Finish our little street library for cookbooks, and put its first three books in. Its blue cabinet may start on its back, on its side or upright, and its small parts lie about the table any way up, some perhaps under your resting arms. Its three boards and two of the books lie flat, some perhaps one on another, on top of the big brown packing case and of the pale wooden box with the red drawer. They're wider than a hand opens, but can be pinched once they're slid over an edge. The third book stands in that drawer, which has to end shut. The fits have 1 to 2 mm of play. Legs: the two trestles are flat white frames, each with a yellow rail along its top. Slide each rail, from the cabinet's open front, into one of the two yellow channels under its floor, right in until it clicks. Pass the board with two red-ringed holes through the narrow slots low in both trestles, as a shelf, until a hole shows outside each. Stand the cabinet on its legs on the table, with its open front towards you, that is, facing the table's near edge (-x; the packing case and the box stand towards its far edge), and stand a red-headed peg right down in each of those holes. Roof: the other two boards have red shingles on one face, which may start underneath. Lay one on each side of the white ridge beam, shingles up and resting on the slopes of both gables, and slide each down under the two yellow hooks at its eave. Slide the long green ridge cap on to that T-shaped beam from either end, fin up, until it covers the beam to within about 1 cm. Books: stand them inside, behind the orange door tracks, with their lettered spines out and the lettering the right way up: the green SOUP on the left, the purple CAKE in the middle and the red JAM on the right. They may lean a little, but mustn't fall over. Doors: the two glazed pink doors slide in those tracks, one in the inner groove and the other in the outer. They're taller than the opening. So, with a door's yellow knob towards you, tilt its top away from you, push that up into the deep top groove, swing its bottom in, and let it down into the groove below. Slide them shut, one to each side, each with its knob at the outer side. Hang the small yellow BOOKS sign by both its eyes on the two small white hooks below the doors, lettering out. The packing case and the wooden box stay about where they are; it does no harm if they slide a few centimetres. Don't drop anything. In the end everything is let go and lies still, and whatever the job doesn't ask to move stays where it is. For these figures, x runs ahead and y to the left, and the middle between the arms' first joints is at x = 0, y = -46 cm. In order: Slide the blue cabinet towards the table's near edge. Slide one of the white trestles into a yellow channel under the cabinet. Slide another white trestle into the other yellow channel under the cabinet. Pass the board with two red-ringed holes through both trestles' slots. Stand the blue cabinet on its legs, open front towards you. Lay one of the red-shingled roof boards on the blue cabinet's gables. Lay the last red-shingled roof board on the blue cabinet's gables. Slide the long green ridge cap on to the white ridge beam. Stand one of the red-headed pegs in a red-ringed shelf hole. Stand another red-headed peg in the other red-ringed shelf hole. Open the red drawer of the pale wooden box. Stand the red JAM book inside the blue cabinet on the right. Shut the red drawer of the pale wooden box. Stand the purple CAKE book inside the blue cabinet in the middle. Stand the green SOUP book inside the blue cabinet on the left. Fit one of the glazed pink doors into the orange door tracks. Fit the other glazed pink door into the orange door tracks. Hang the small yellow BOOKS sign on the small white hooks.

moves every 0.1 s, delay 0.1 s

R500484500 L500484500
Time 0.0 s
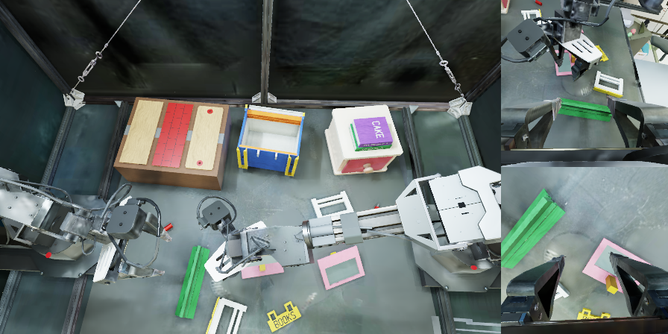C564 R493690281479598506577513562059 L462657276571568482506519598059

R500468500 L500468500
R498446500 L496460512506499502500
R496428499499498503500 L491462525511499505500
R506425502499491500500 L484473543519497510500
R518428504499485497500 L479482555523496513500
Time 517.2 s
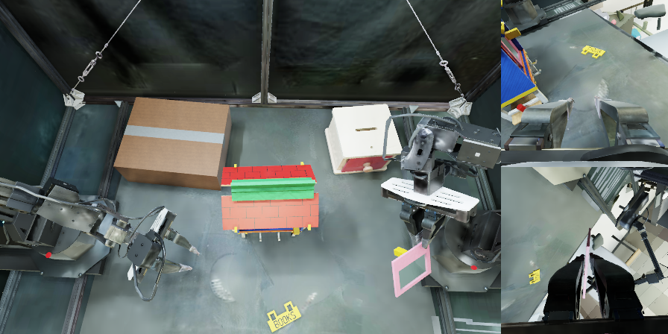C564 R590647279517574435563441449003 L473675274576559473547478585026

R527459489503480523498 L522472480523505507500
R514461492504479525498 L528465480523502505500
R491464497504478527498 L534456480523497503500
R475467500504476527498 L539450479523495501500
R454473503503476526498 L542446478522492498505
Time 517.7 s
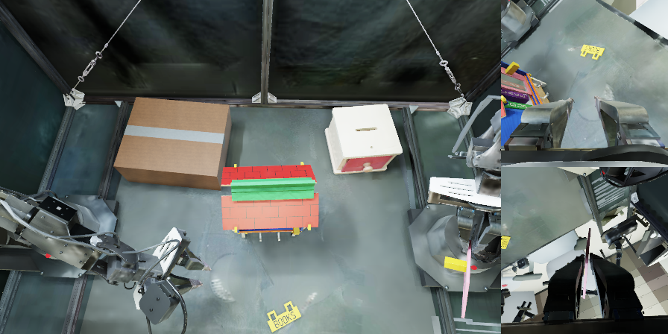C564 R595632276509582443590469470003 L482664267570571492553456573026

R438479506502478525498 L544445479520490495505
R428490508502481522498 L545446479518489493500
R425498508502484519498 L546448481517488492500
R425507507503486517498 L548451485516486491500
R426513507503487516498 L549455489515485490500
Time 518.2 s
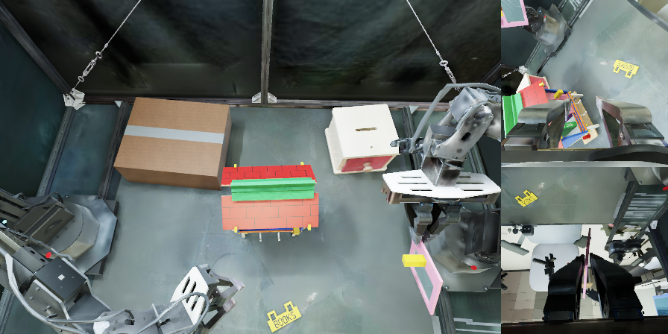C564 R570629279499585447600501501003 L501644258572565524540432562030

R429520507504488514498 L552460499513483489500
R431524508504488514498 L554464508513483489500
R454515505503493510498 L557469523513483489500
R476504504502497506498 L559473539513482489500
R490496502501499504498 L539479533508487491500
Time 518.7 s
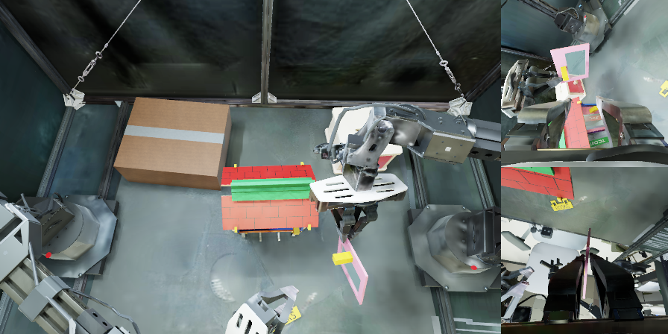C564 R545639281495587450597516517003 L526633261570546555516415550030

R493494502501500503498 L518482519503493494500
R494494502501500503498 L505484505500498496500
R494494502501500503498 L502485500500499496500
R494494501501500503498 L501486499500499496500
R494494501501500503498 L501486500500499496500
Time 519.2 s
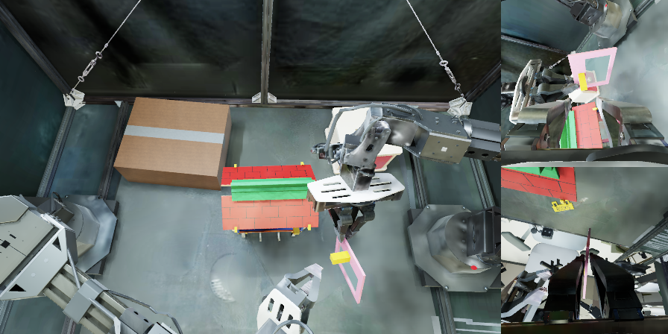C564 R545639282495587451597516518003 L531632266567542561512413547030

R494494501500500503498 L500486500499500496500
R494494501500500503498 L500487499499500497500
R494494501 L500486499499500497500
R495494502501500503498 L500486499499500497500
R495494502501500503498 L500486499499500496500
R495494502501500503498 L500486499499499496500
R494494501500500503498 L500486500499499496500
R494494501500500503498 L500486499498499496500
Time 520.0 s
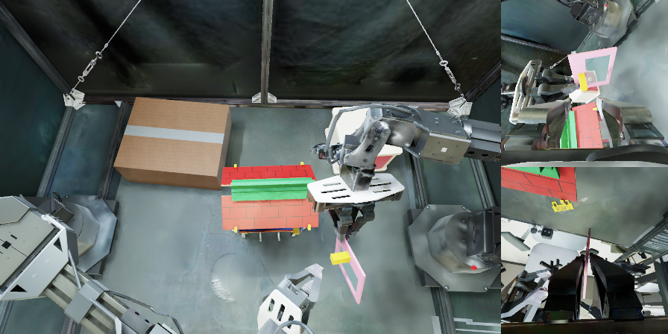C564 R545638282495587451597516518003 L531632266567542561512412547030

R495495501 L500486499498500496500
R496496501 L500486499499500496500
R496496501 L500486499499500496500
R496496501 L500486499499500496500
R496496501 L499486499499499496500
R497497501 L499486499499499496500
R497497501 L500487500499499497500
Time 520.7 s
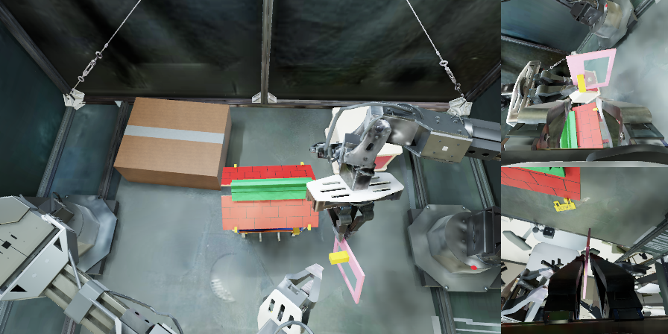C564 R544638282494587451597517518003 L531632266567542561512412547030

R497497501 L500487500499500497500
R498497501 L500486499498500496500
R498498501 L500487500499500496500
R498498502 L500487499499499496500
R498498501 L499487500499499497500
R498498501 L502490502498499494500
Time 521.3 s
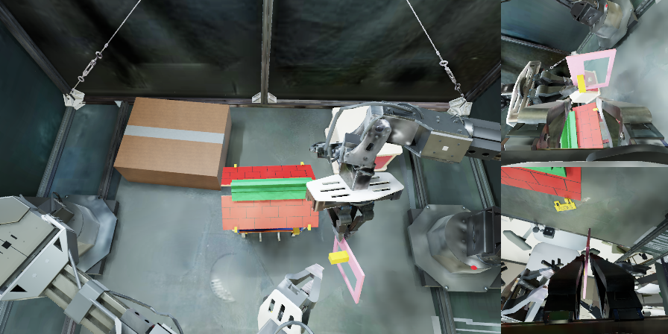C564 R544638282494587451597517518003 L531632266567542561512412547030

R498498501 L505492503497499491500
R498498501 L506493505498499490500
R498498501 L504492505499499493500
R498498501 L504492507499499493500
R498498501 L505493508499498493500
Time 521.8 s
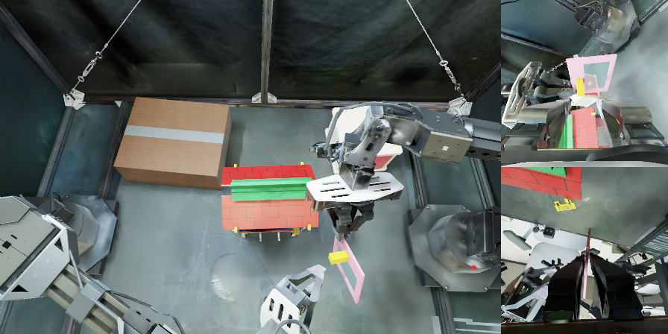C564 R544638282494587451597517518003 L533633266570538560505413549030

R498497501 L505494509499498492500
R498498501 L506495509499498492500
R498498501 L504493507499498494500
R498498501 L502491505499499496500
R498498501 L501491505499499496500
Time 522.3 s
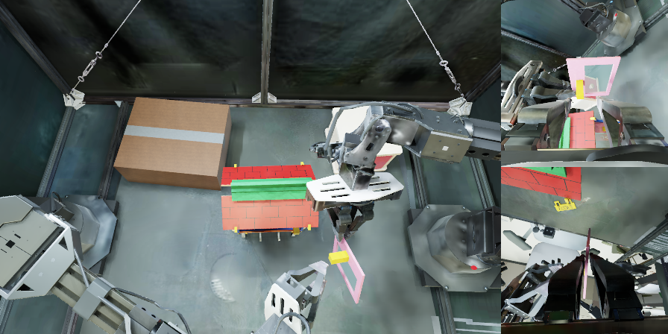C564 R544638282494587451597517518003 L535635267572535560500413550030

R498498501 L501490504499499496500
R498498501 L500489505499498497500
L500488505499498497500
L500489504499499497500
L501488504499499497500
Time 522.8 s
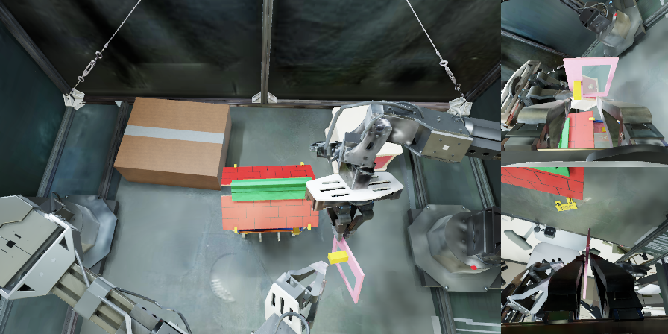C564 R544637282493587451597518518003 L535635267572535560500413550030

L500488504499499497500
L500488505499498497500
L500488505499498497500
L500488504499499497500
L501488504499499497500
L500488504500499497500
L500488504500499497500
L501487504499499497500
L500488505499498497500
L500488505499498497500
L500488504500499497500
L501488504499499497500
L501487504499499497500
L500488504500499497500
L500488504499499497500
L501487504499499497500
L500488504500499497500
L501482508500498497500
L501477510500498497500
L501478509499498496500
L501480507498499496500
L501481505498499496500
L500480504498499496500
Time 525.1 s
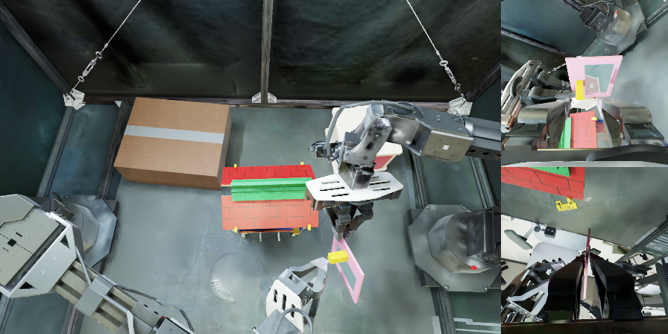C564 R544637282493587451597518518003 L535635268571535561501413549030

L500480505499499495500
L500480504499499495500
L500480504498499495500
L500481504498499495500
L499481504498499495500
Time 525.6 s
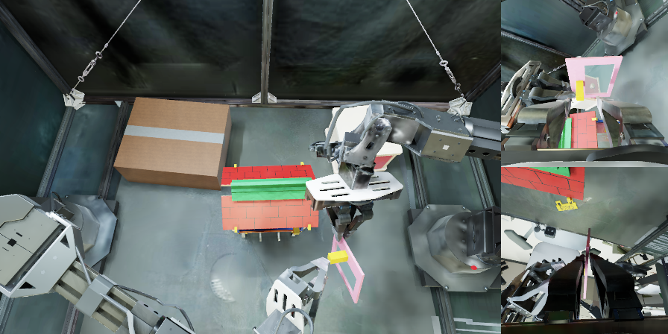C564 R544637282493587451597518518003 L535635268572535560501413549030

L499481504498499495500
L499480504498498495500
L499480505499498495500
L499481505499498495500
L500481504498499496500
L500481504498499496500
L500481504498499495500
L500480504498499495500
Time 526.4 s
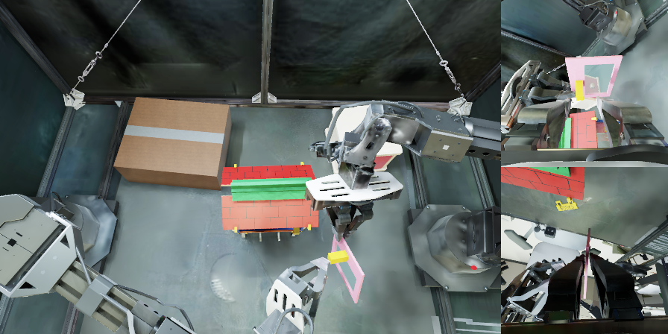C564 R544637282493587451597518518003 L535635268571535561501413549030

L500480504498499495500
L499480504499499495500
L499480504499499495500
L500480504498499495500
L499481504498498495500
L499481504498498495500
L499481504498498495500
L500481504498499495500
L500481503498499495500
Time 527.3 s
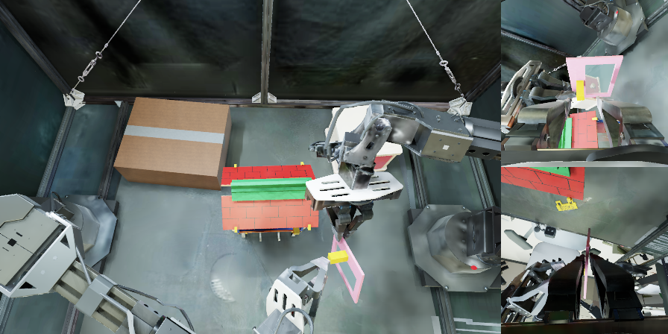C564 R544637282493587451597518518003 L535634269571535561501413549030

L499478503498499495500
L499475503498499495500
L499474503498499495500
L499475503498499495500
L499476503498499495500
L499477503498499495500
L499477503498499495500
L499477503498499495500
L499477503498499495500
L499477503498499495500
L499477503498499495500
L499482503499499496500
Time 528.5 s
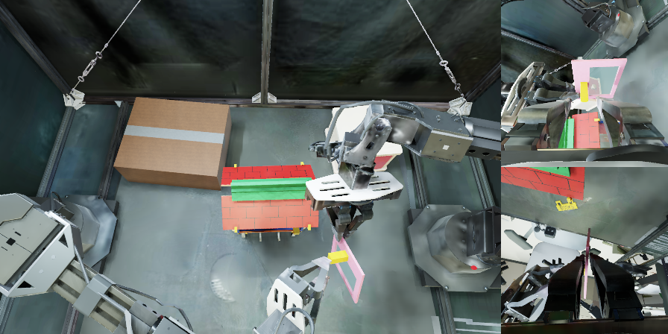C564 R544637282493587451597518518003 L535632269572535561500413550031

L499485503499499497500
L499485502499499497500
L500486502499499497500
L499487502499499497500
L499488502499499497500
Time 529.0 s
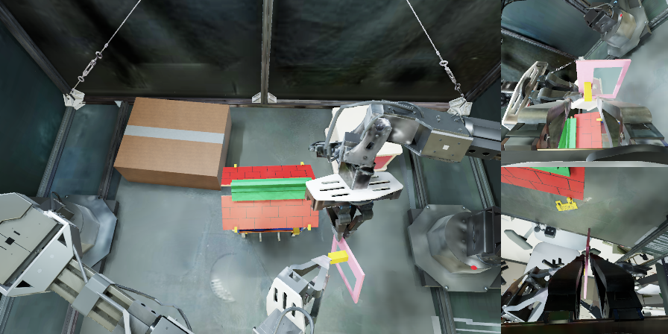C564 R544637282493587451597518518003 L535631269571534561499413550031

L500488502499500497500
L500488502499500497500
L500488502499500497500
L499488502499499497500
L499488503499499497500
L499488502499499497500
L499488502499499497500
L499488502499499497500
L500488502
L500488502499500497500
L504492506499500497500
L508493509499500497500
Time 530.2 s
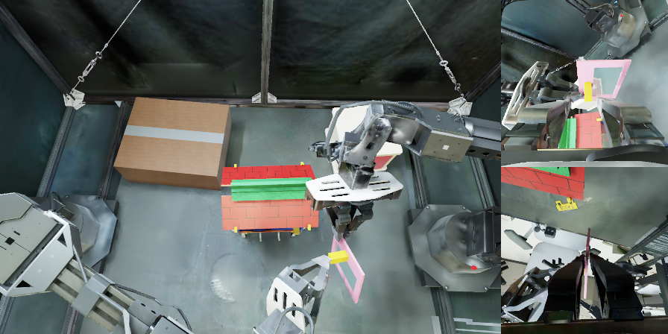C564 R544637282493587451597518518003 L535631269572534561499413550031

L509495512499499497500
L507495510499498498500
L507497507
L507498505
L507499506
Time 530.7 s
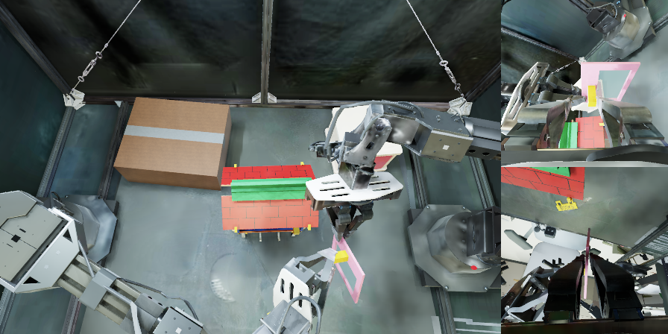C564 R544637282493587451597518518003 L538631271572534561498414551031

L508500508
L509500510
L508500511
L505497507
L503495502
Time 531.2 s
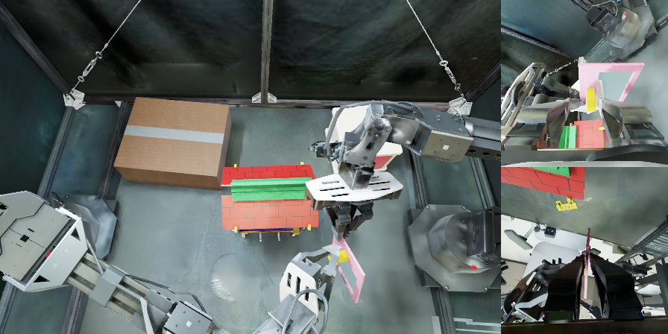C564 R544637282493587451597518518003 L540633274571535561498414551031

L502494501
L502494501
L502494501
L501495501
L502495501
L501495501
L502495501
L501495501
L502495501
L501495501
L501495501
L502495502
L502495501
L502495501
L501494501
L501494501
L501495501
L501495501
L501495501
L501495501
L501496502
L500496502
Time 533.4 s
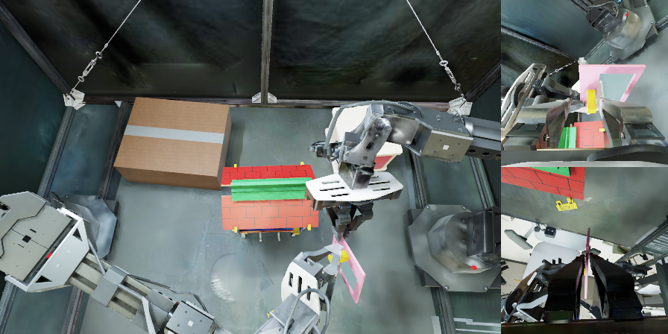C564 R544637282493587451597518518003 L541633274572534561498414551031

L500496502
L500499501
L500501501
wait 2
L500498502501500499468
L500495502501500499468
L500495503501500499481
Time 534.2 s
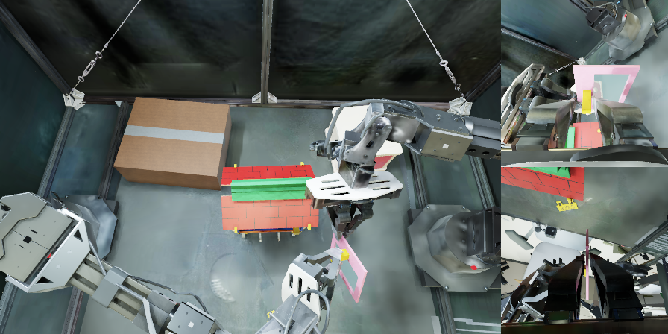C564 R544637282492587450597519517003 L541633273572534560498414551012

L499493504501500499488
L499493504501500499488
L499493505501499499488
L499493505
L499493504
L500493504
L500493504
L499494504
L500493504
R501501499501499500516 L500493504
R501501499501500500516 L499493504
R500500500500500500512 L499494504
L499496502
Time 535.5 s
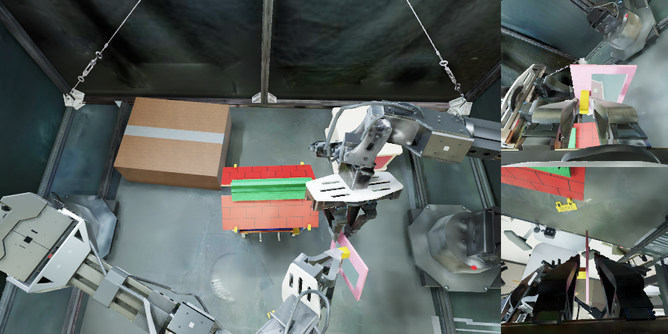C564 R544637282493587452596518519018 L541633274572533561497414550012

L499496501
L499496501
L499495501
L499496501
L499497501
L499497501
L499497501
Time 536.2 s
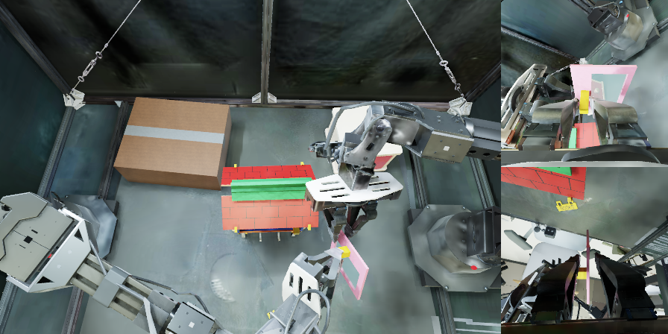C564 R544637282493587451597518518018 L541633274572533561497414550012

L499497501
L499497501
L499497501
L499497501
L499497501
L499497501
L499497501
L499497501
L499497501
L499498501
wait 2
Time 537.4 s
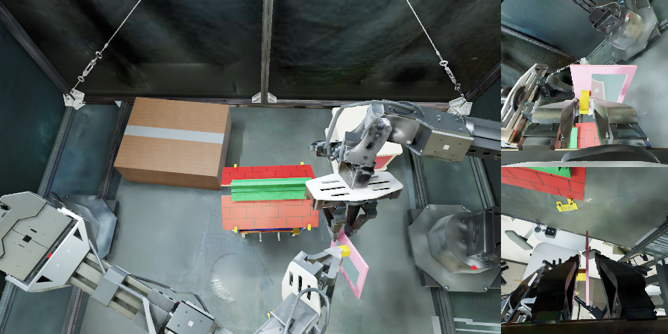C564 R544637282493587451597518518018 L541632274572533561496414551012

hold
hold
R501488507 L495493493495499496490
R502475513 L491485487490498493490
R508473522500501499500 L485479476481495488490
R513478528500502499500 L481477465475494484490
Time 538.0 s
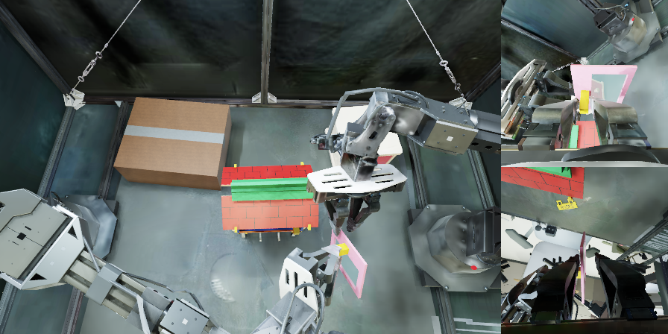C564 R544631284493586450596519518020 L539627274571533561487420559012

R526500534496507494500 L477492452470491484490
R537518537493511489500 L475502440467491485490
R541530526486517485500 L478521438468488488490
R539533511480520484500 L485536457469482491490
R533531500477522484500 L489558476473476495490
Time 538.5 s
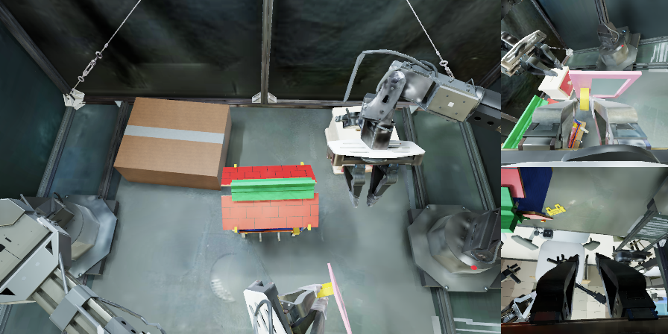C564 R558638296495578438600505498019 L530628256568547556457463582012

R527527496476524484500 L490572482476473497490
R521521491475525484500 L486576493480470499490
R516518489474525485500 L482576502483469501490
R511514489474525485500 L477568518487466501490
R508513489473525485500 L474559529489464501490
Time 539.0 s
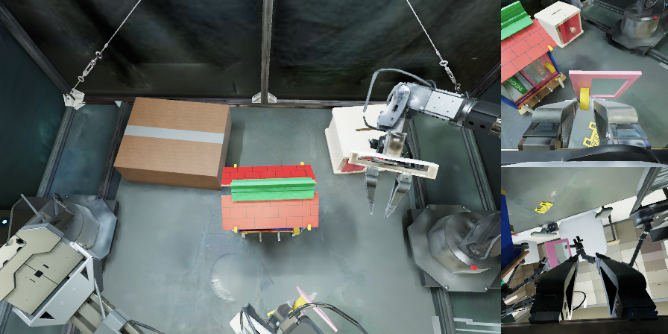C564 R566647294483556419592480467019 L524654255545563563424491564012

R505510490472525485500 L467547543492463501490
R503508491472525484500 L462537549494462502490
R500505492472524485500 L455519553496463501490
R498504493472524485500 L450501555497463499490
R497503496471523485500 L465498536499476499490
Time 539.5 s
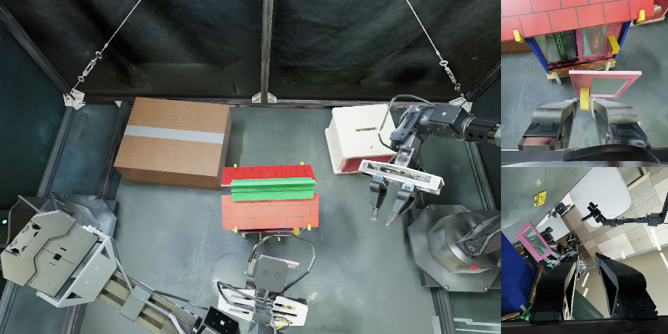C564 R567650291459527413568446451019 L510668274507572569401499512012

R497502497470523485500 L481502516500490501490
R496502500469523485500 L492506501
R495502501469522485500 L495506497
R494502503468521485500 L496506496
R494502504468521486500 L496506496
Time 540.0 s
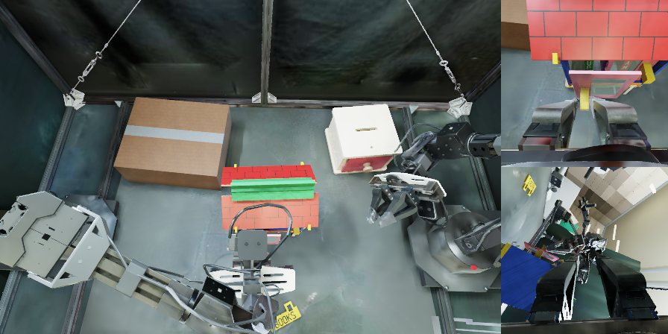C564 R565650291433503426538416462019 L504667282498572569400500497011

R495503506467521486500 L496506496
R496504508467520486500 L496506496
R497505509466519486500 L497507496
R497507509465519486500 L498506497
R498509509464518487500 L498506498
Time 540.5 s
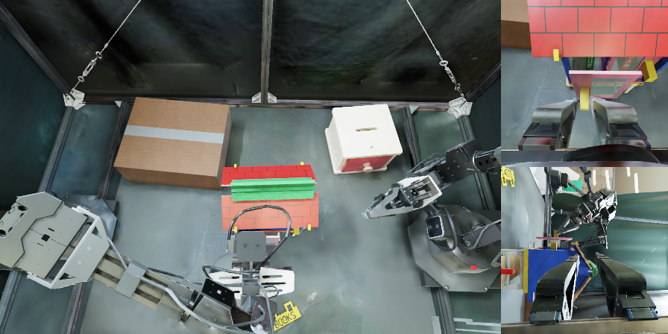C564 R562652296413489453514401497019 L504668281498572569400500497012

R498511510464517487500 L497507498
R499514510463516487500 L497508498
R500516509463515487500 L498507497
R499520508463513486500 L498506497
R497523506462511486500 L498506498
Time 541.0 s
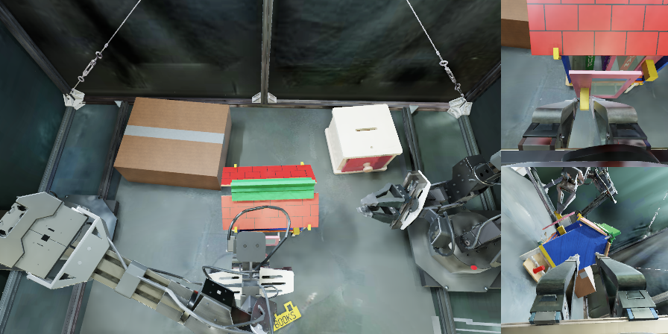C564 R560658304401491486502413549019 L503668281498573569400500497012

R486527498467503488500 L498506498
R476528491472495490500 L498506498
R463520478485484496500 L498506498
R454510470496478502500 L498506498
R468503474500483503500 L498506498
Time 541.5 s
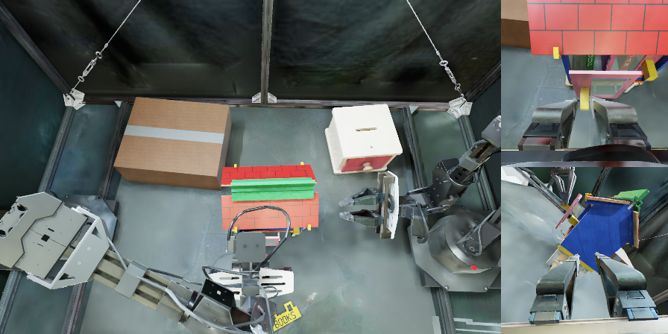C564 R548668302402497479487432572019 L503668281498573569400500497012

R486501485499491501500 L498506499
R499501496498498500500 L498505500
R501501497497499499500 L498503500
R502500496
R502499496
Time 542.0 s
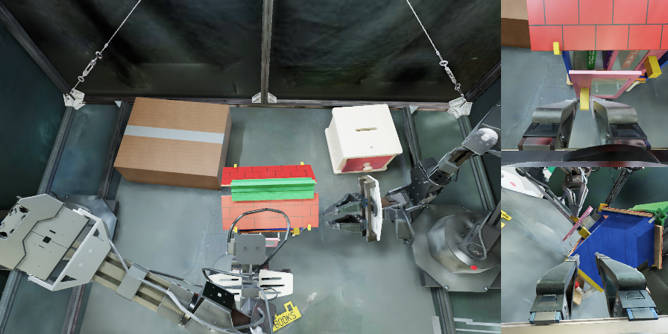C564 R544668299404496473483431570019 L503670281497572569400499497012

R502499496
R502499496
R502499496
R502498496
R502499496
R502499497
R502499497
R502499497
R502499497
R502499497
R501499497
R501499497
R502499497
R502499497
R502499497
R502499497
R502499497
R502499497
R502499497
R501499498 L502499501495499500490
R502499497 L504499501489499500490
R502499497 L506498502485498499490
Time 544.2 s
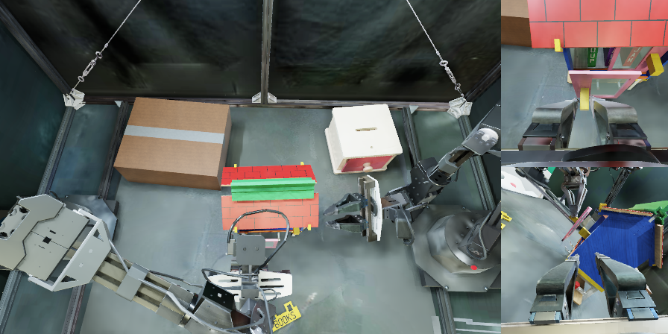C564 R544668299404496473483432571019 L502671279496575566400497497012

R502499497 L508493506483498498490
R502499497 L509490506483498497490
R502499497 L510489504482498497490
R501499498 L508489503488498497490
R501500498 L506490503494499497490
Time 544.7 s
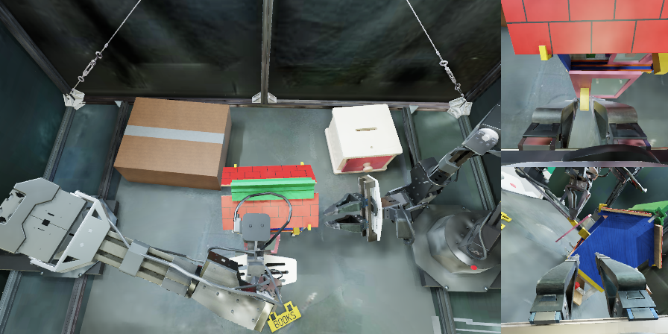C564 R544668299404496473483432571019 L504672281494587550400495495012

R501500498 L505491501497500497490
R501500498 L505491501498500497490
R501500498 L504491501498500497490
R501500498 L504491501498500497490
R501501498 L504491501498500497490
R501501498 L504492501
R501501498 L504492502
R501501498 L504492502
R501501498 L504492502
R501501498 L504492502
L504492502
L504492501
L503493502
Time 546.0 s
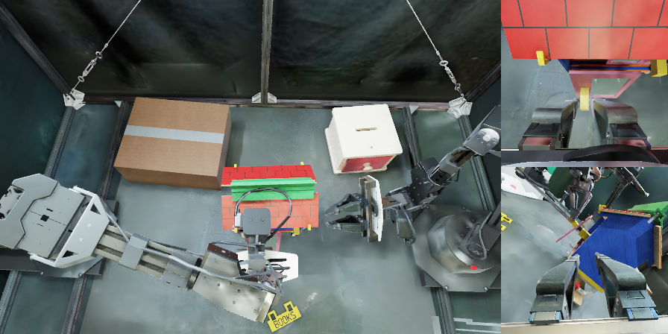C564 R545668298404495472483432571019 L505670280495589546400497495012

L502495502
L502497502
L502497502
L502497502
L502497502
L501498502
L501498502
L501498501
L501498501
L501498502
L501498502
L501498501
hold
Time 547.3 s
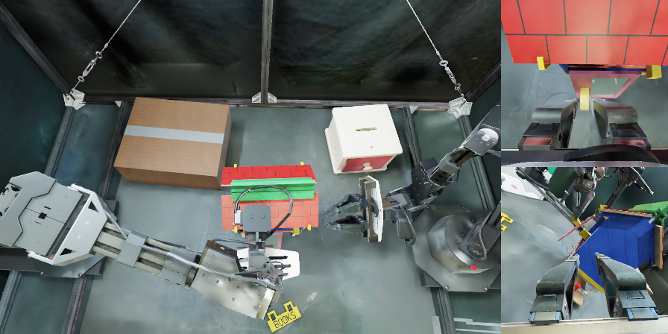C564 R545668298404496472482432571019 L505670281495589546400498495012

hold
L500498503500501500490
L500496507
L500497510501501500490
L499499511
L498501510
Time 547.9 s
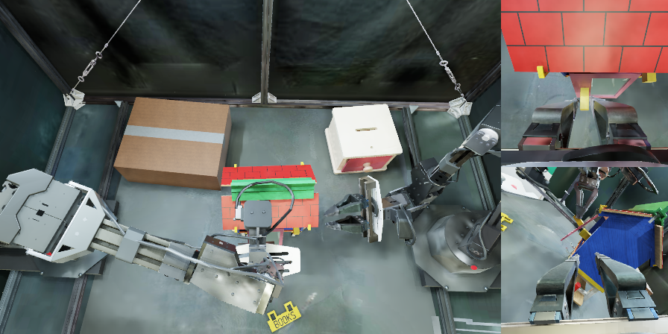C564 R545668298404496472482432571019 L506668283497589546400498496012

L497501509
L497501509502501501490
L497501510
L497502506
L498503504
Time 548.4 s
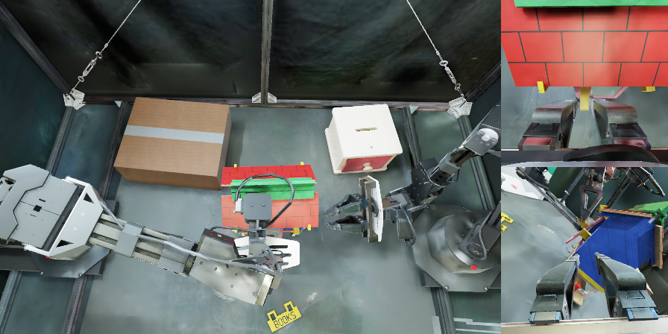C564 R545668298404496472482432571019 L506667286497588547400499496012

L498503502
L498503502
L498503502
L498503502
L497503502
L498503502
L497503502
L498503502
L498503502
L498503502
L498503502
L498503502
L498503502
L498503502
L498503502
L498503501
L498502501
hold
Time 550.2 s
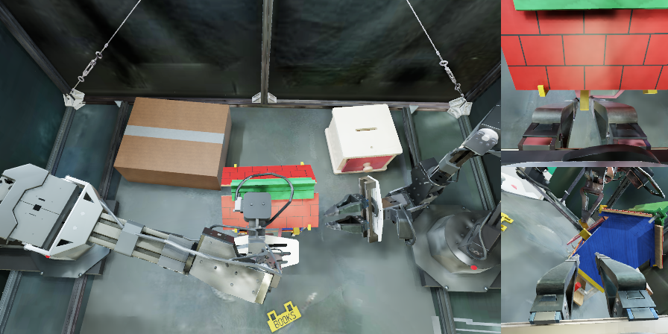C564 R545668298404496472482432571019 L505668287496588547400498497012

hold
hold
L500500501
L500498502
L500498502
L501498501
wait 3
L501497500500499500490
L500496501
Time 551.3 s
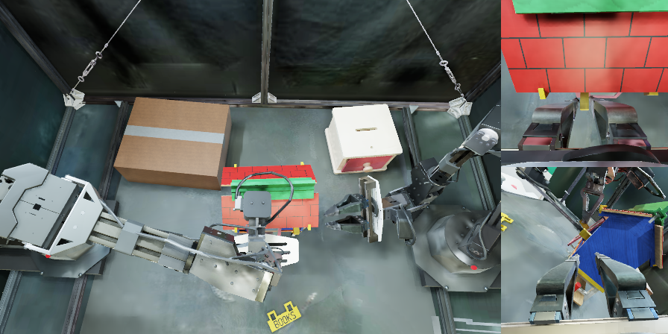C564 R545668298404496472482432571019 L505667287496588547400497497012

L501496502
L501497503502499500490
L502496501
L502495499
L502497499502500499490
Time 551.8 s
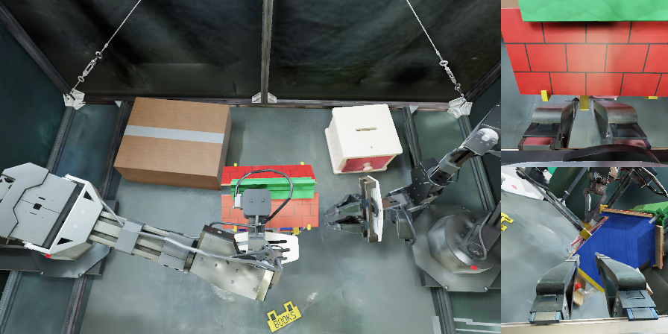C564 R545668298404496472482432571019 L505666288495587549400497495012

L502497500
L502496501503500500490
L501496501
L502497500
L502500500
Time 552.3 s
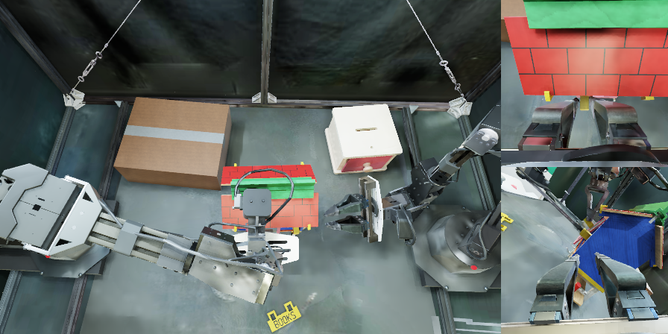C564 R545668298404496472482432571019 L505664289495586551400497496012

L502501499
L502501499
L502501499
L502501499
L502501500
L502501499
L501501499
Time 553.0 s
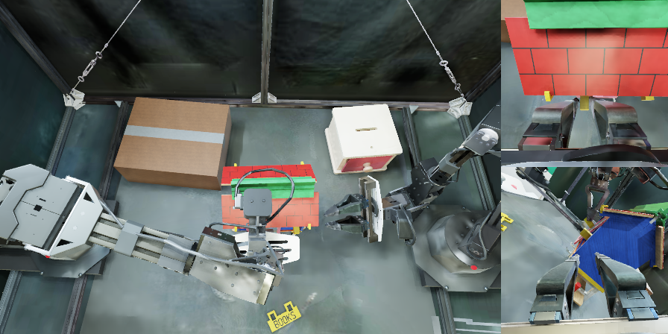C564 R545668298404496472482432571019 L505664289495586551400497496012

hold
L501501499
L501501499
L501501499
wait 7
L501500501502500500490
L500499502504500500490
L500499502505500500490
L499500501505500500490
L499500501505500501490
L499500501505500501490
